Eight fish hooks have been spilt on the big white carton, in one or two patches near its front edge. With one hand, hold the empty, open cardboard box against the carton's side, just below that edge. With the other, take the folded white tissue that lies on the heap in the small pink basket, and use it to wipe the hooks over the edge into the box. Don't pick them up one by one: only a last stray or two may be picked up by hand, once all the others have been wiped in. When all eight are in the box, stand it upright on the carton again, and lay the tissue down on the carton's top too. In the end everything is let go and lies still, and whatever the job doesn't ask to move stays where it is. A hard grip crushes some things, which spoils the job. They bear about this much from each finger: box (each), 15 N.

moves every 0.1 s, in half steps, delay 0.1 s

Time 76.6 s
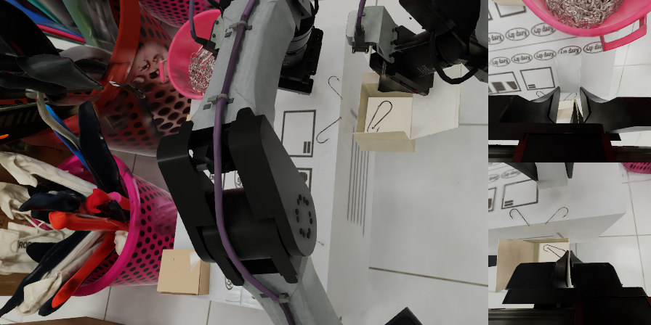C560 R464685326415551509516511598002 L439667329454589507522504597042

hold
R503502497
R503504497
hold
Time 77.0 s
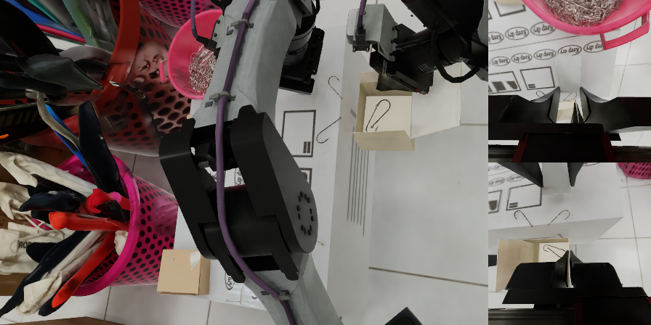C560 R464684326414550508515510598002 L439667329454589506522504597042

hold
R501506507500502497500 L498502501
R502510512498502494500 L498504504
R504516520495502494500 L498506504
